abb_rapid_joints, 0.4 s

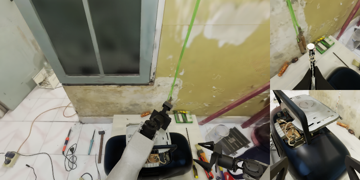R joints 19 -68 30 104 -36 15 23, 364 -258 305, 46 78 -42, 86 -51 0, 87. L joints 1 4 -31 -99 -4 38 12, 547 -108 369, 66 -54 -52, -65 -76 -2, 5. Torso joints -585. Base. Camera 156 61 1035, 65 1 -76, 0 -100 -1
T_ROB_R: MoveAbsJ [19.4,-67.5,29.8,104.1,-36.5,15.1,22.7], vmax, fine, tool0;
T_ROB_R: g_MoveTo 87.1;
T_ROB_L: MoveAbsJ [0.7,4.5,-30.6,-99.1,-3.7,38.2,11.8], vmax, fine, tool0;
T_ROB_L: g_MoveTo 5.3;
Set_torso [-584.5];
Set_base [0.0,0.0,0.0];

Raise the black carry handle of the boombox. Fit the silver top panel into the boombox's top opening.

T_ROB_R: g_MoveTo 88.0;
T_ROB_L: MoveAbsJ [-2.9,5.2,-31.5,-102.0,-4.2,38.2,10.7], vmax, fine, tool0;
T_ROB_L: g_MoveTo 0.5;
